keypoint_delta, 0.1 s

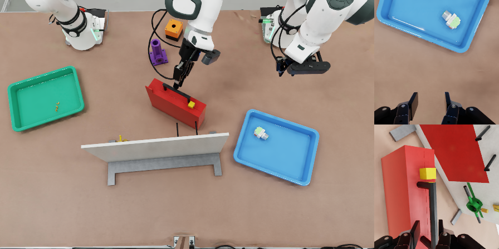R -47 819 455, -35 74 -57, -38 -67 -64, 32. L 373 797 489, 0 100 0, -100 0 -1, 45. Camera 1043, -1 94 33, 100 1 0

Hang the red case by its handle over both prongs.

R500506498498497492498487489 L500500500505500500496500500
